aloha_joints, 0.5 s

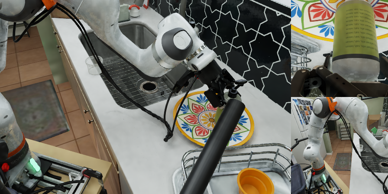R joints -27 23 -38 -108 -52 155 88, 687 306 358, 74 -19 -65, 24 97 -2, 84. Camera 592 -307 884, -24 71 -67, 95 32 0
[-0.467, 0.407, -0.668, -1.887, -0.904, 2.708, 1.536, 0.96]

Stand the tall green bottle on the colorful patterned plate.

[-0.463, 0.412, -0.672, -1.892, -0.915, 2.710, 1.572, 1.00]
